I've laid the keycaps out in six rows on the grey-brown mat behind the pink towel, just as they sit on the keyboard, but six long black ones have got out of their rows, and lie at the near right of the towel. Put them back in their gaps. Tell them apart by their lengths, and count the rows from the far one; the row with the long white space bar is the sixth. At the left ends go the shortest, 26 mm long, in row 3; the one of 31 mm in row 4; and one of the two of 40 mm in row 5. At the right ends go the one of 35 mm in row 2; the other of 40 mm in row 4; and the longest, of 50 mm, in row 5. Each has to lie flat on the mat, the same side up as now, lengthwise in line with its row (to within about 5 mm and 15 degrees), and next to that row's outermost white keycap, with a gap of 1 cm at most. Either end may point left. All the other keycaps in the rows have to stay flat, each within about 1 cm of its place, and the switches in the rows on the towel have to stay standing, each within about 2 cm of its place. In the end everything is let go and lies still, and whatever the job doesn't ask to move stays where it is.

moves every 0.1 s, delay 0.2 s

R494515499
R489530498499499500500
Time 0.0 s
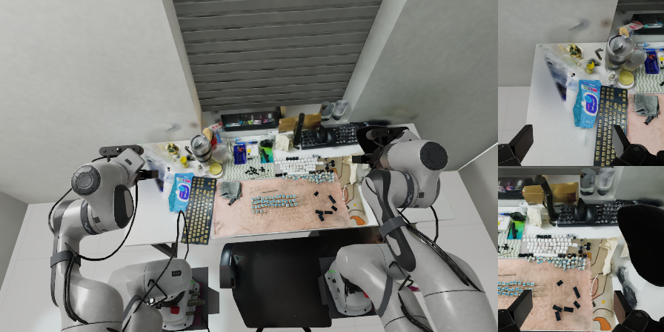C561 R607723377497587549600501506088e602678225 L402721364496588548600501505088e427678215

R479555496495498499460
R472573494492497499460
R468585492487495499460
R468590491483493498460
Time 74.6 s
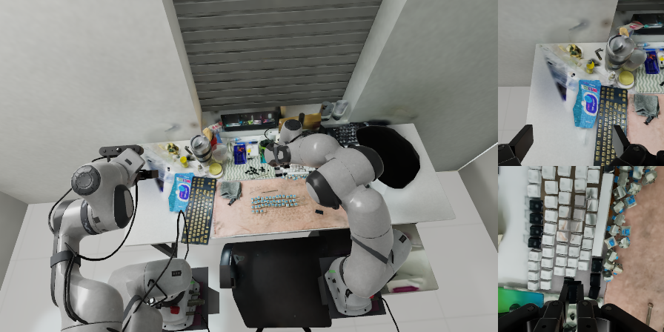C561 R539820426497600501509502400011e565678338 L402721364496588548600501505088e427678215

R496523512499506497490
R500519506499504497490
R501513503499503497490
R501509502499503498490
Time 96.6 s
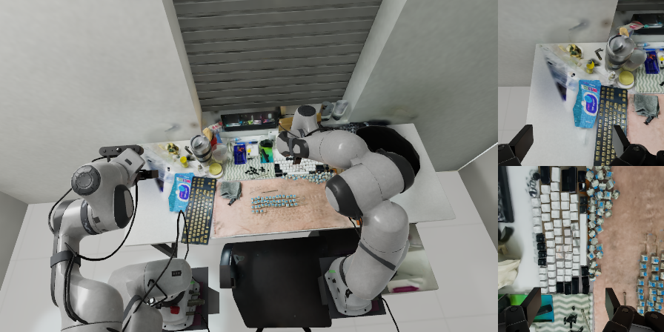C561 R554794420499600500502500400077e576662323 L402721364496588548600501505088e427678215

R503498492
R504501494501502497500
R504500495501502497500
R504500496501502497500
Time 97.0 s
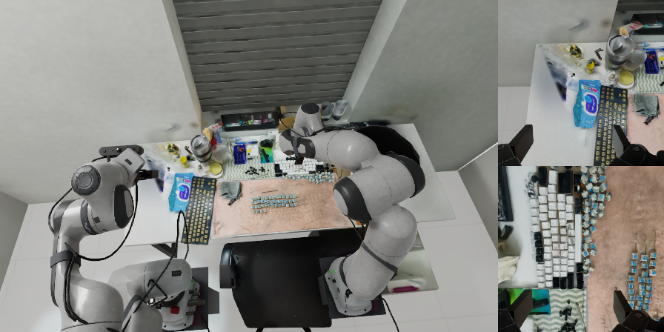C561 R554790418498600499503499400088e579660320 L402721364496588548600501505088e427678215

R502499497
R501498498
R501498500
R501498501
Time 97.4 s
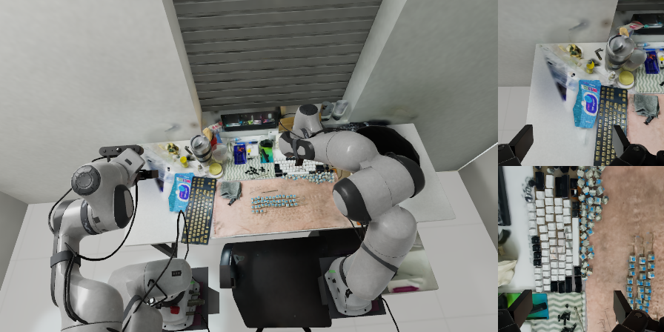C561 R555790417500600499501499400088e579660320 L402721364496588548600501505088e427678215

hold
hold
hold
hold
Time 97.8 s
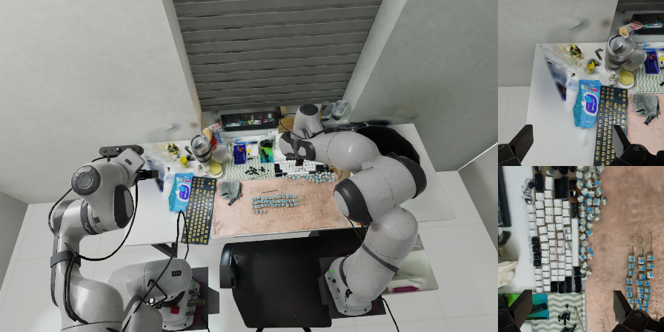C561 R556790416501600499501499400088e580659319 L402721364496588548600501505088e427678215

hold
hold
hold
hold
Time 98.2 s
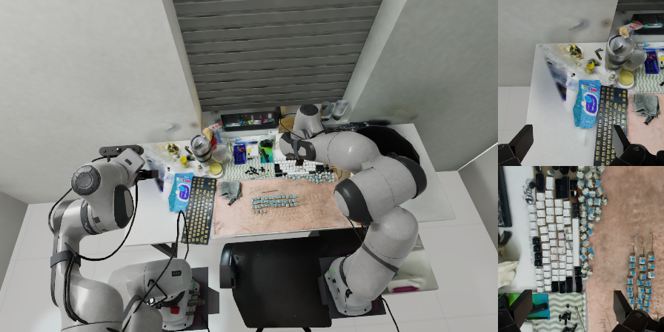C561 R556790417500600500501500400088e580659319 L402721364496588548600501505088e427678215

hold
hold
hold
hold
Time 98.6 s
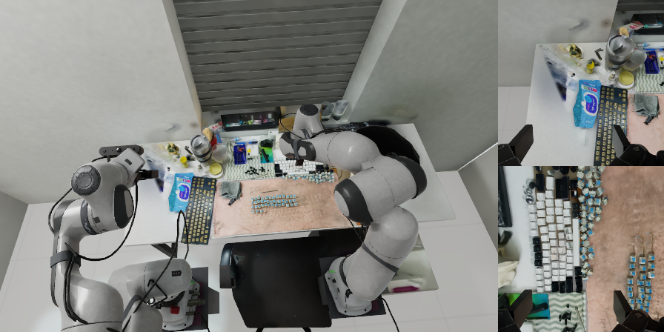C561 R556790417500600500501500400088e580659319 L402721364496588548600501505088e427678215

hold
hold
hold
hold
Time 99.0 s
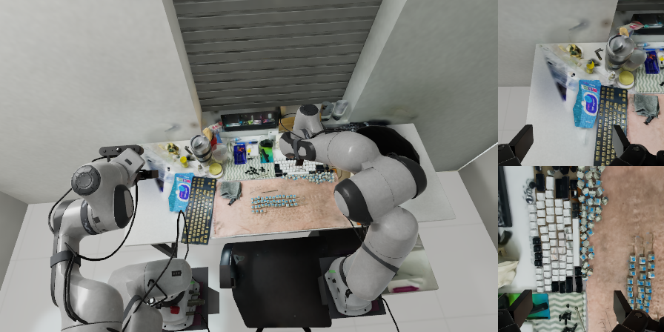C561 R556790417500600500501500400088e580659319 L402721364496588548600501505088e427678215

done
